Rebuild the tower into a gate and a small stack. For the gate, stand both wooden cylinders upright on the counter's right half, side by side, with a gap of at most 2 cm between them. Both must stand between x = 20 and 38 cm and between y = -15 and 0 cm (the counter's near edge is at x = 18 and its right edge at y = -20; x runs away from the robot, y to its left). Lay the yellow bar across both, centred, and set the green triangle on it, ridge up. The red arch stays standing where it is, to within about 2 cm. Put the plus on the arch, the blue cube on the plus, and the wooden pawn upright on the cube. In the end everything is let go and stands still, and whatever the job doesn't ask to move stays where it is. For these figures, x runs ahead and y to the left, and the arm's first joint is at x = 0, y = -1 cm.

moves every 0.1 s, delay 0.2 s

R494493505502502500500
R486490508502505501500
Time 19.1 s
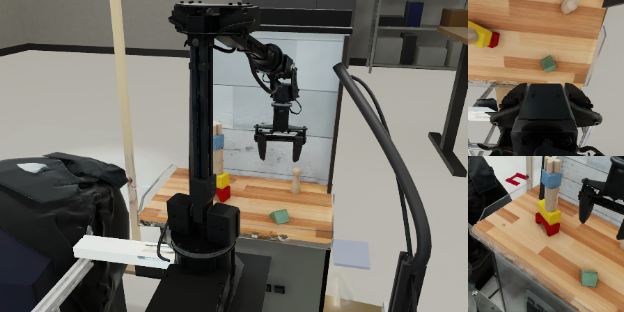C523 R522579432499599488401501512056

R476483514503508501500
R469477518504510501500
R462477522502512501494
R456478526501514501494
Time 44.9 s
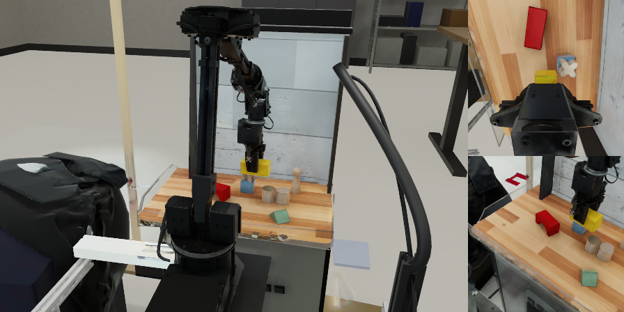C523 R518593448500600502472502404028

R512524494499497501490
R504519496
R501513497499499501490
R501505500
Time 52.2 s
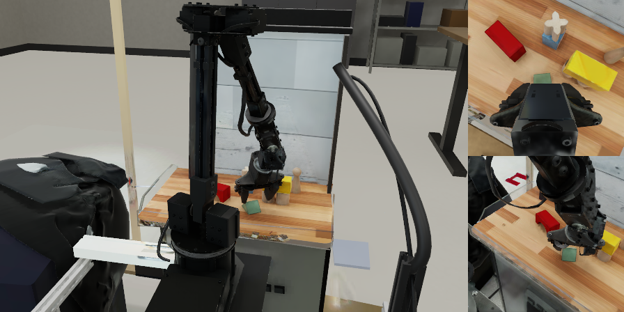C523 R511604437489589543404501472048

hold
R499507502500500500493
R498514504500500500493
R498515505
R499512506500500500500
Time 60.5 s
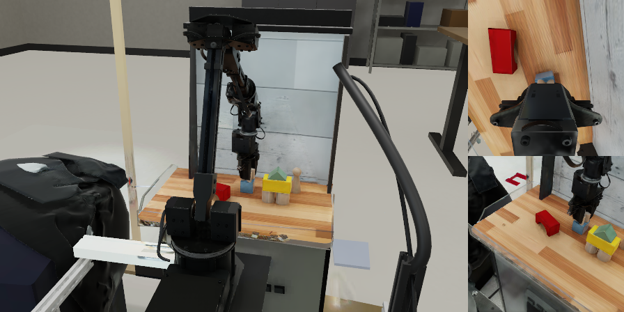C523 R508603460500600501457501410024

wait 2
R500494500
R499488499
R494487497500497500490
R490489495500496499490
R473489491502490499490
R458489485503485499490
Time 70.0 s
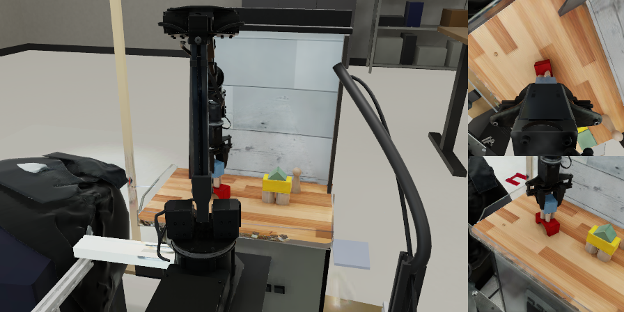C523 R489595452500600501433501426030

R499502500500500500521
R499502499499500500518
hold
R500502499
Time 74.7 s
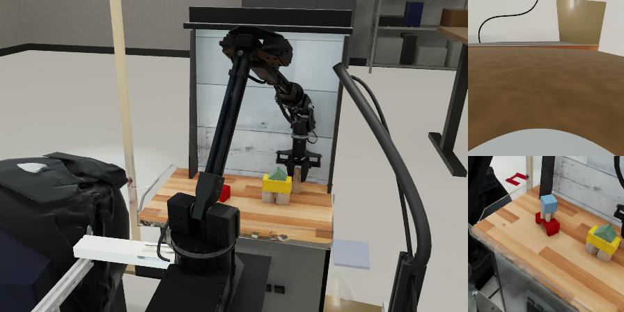C523 R536604459501600501402501521020

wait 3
R499492502
R498484504501501500490
R493479503501501499490
R487477502500500499490
R472467505
R461460507
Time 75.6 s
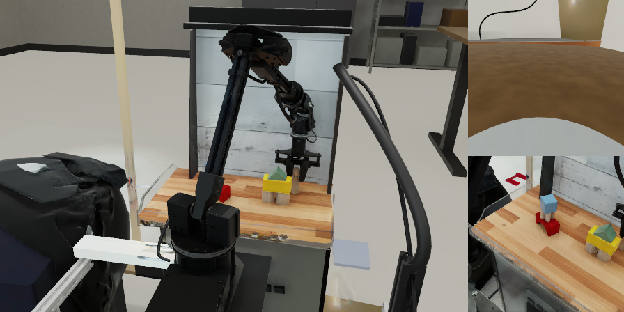C523 R534601458499600499402500522020

R454459505502498498490
R452461502502498498490
R449466496
R447470494502498498490
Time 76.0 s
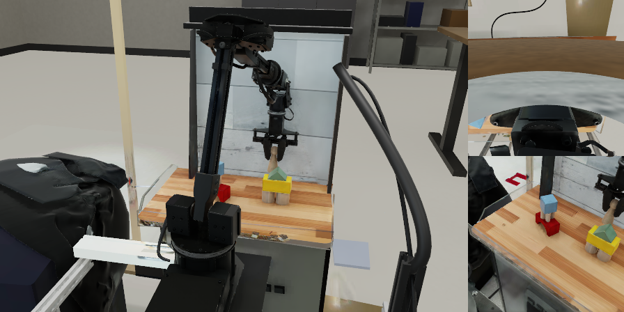C523 R515587459499600498403500523020

R448477489503498498490
R448483486503498499490
R459491486503498499490
R470498488502498499490
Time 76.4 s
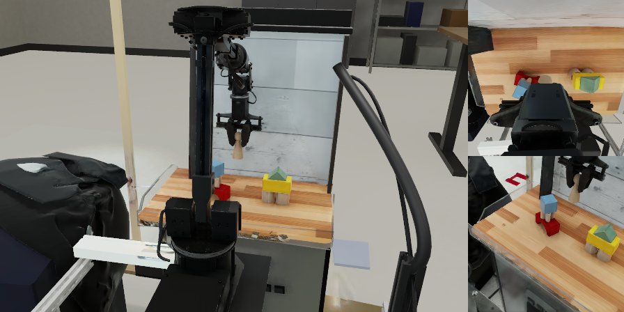C523 R495581454500600499402500522020

R483504493
R491506497500500501490
R496506499
R499505501
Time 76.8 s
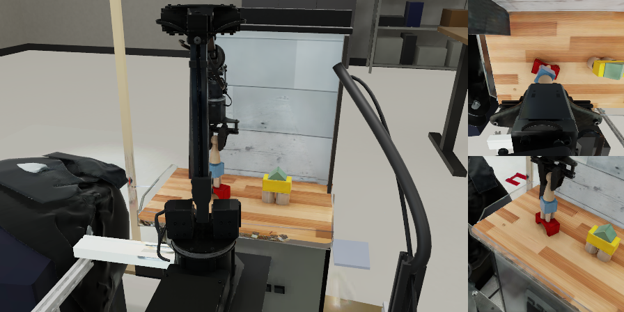C523 R489583451500600499402501521020

R499502501
hold
R498499501
hold
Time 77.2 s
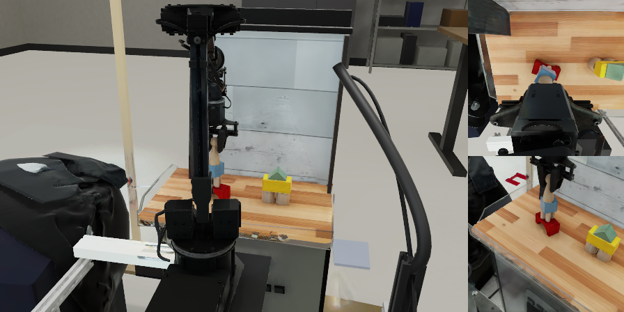C523 R489583451500600500402500521020

R499501500
R499503500
R499503500500500500521
R499501500500500500521
R500502499499500500517
hold
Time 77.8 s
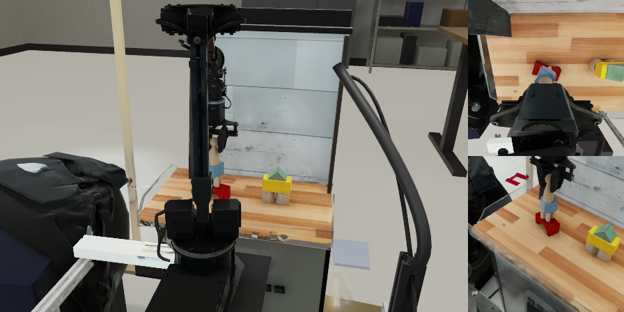C523 R489584451500600501402500521038

hold
hold
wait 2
R500490501501499500517
R500480502502498500517
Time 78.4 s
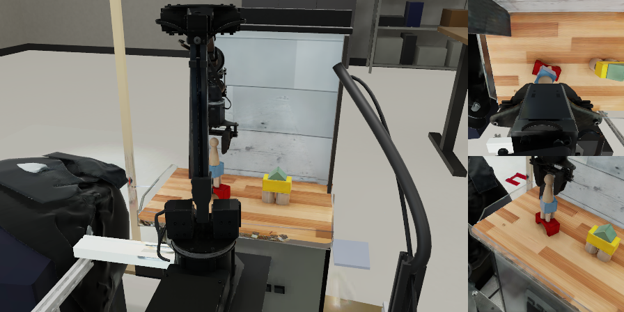C523 R489584451500600501402500521039

R503470502502499499510
R505464502
R510464493502500498500
R514468484
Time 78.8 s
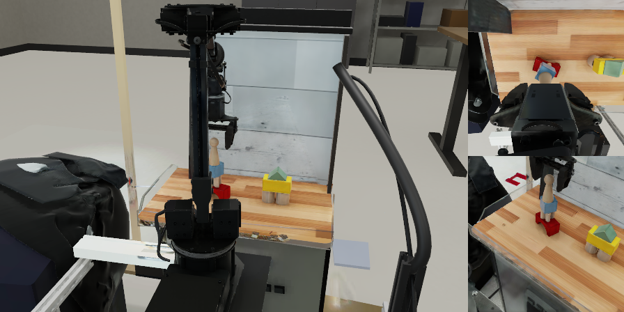C523 R489576451500600498402500521055

R516477483501500499500
R516483485
R511492491
R506496495
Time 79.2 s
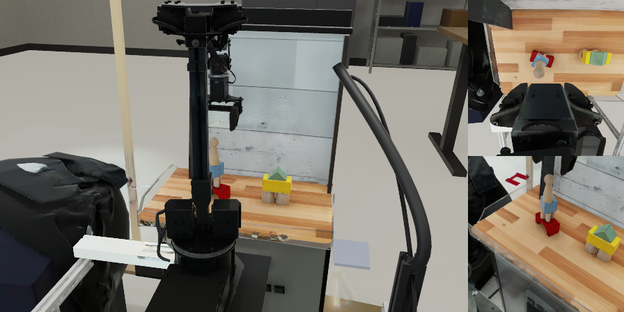C523 R493568446500600499402500520055

R504497498
R504497498
R503497498
R502497499
R501499499
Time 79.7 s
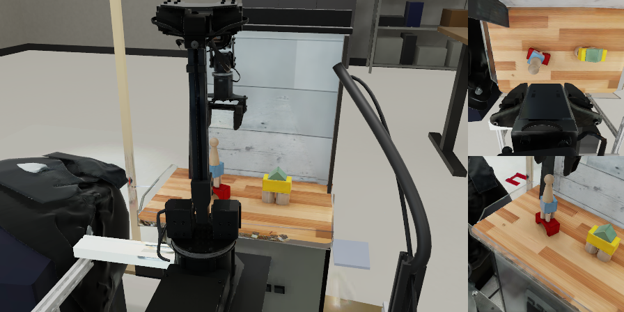C523 R494568445500600500402500520055

hold
hold
hold
hold
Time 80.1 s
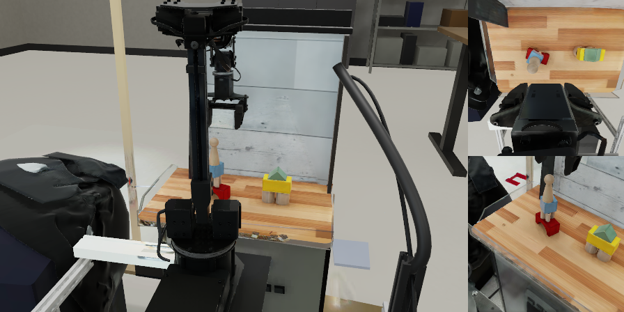C523 R494567445501600500402501520055

hold
hold
hold
hold
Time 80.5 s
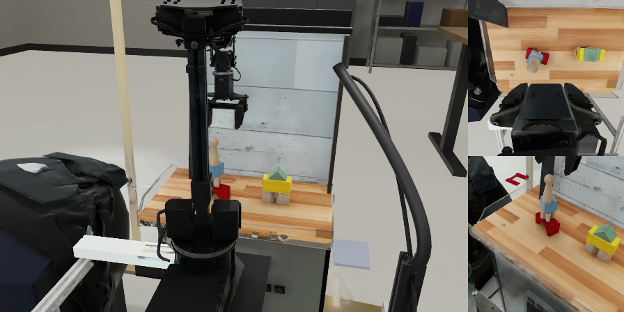C523 R494567445501600500402501520055

hold
hold
hold
hold
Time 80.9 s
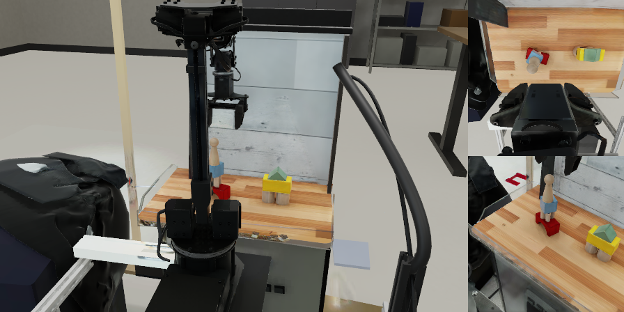C523 R494567445501600500402501520055

hold
hold
